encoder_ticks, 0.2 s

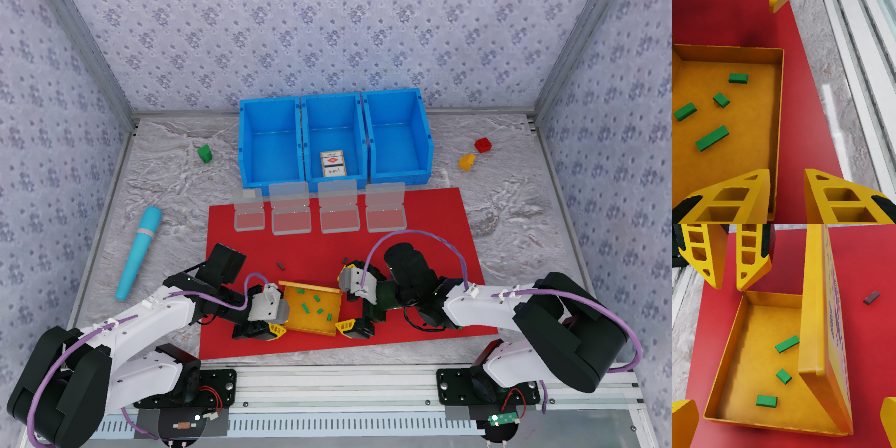R joints 45 79 21 21 -35 -26, 159 -14 67, 6 86 -50, 100 -5 3, 94. L joints -29 63 22 -29 45 60, 115 113 53, -11 -74 -66, -99 12 4, 18. Camera -169 -5 950, 50 0 -86, -1 -100 -1
2555,2942,2288,2281,1655,1756,94,1716,2761,2300,1719,2557,2730,18

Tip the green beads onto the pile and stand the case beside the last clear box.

2552,2913,2305,2311,1638,1765,94,1730,2758,2312,1713,2596,2757,19
